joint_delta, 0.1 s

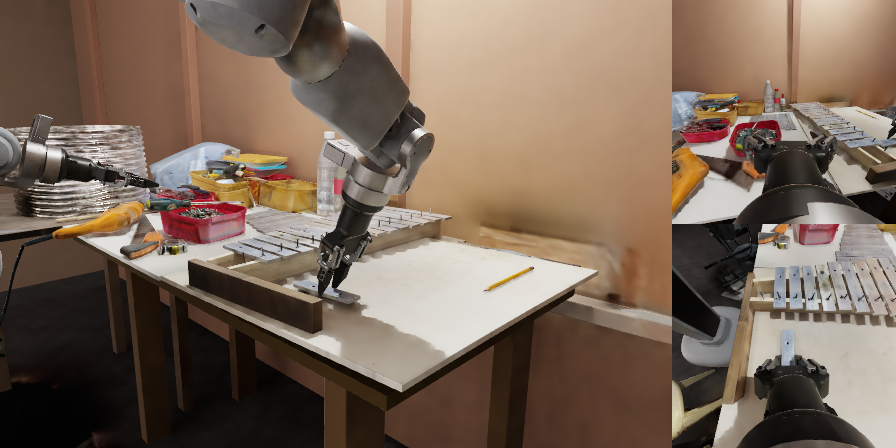R joints -1 41 -59 69 20 -5 -63, 505 -244 30, -2 43 -90, 100 5 0, 29. L joints 109 -74 -34 -128 -15 14 -2, 423 225 169, 95 -13 -27, -13 -99 -1, 102. Camera -57 -851 334, 67 70 -23, 72 -69 0

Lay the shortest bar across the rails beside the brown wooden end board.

R503497502506502497498486
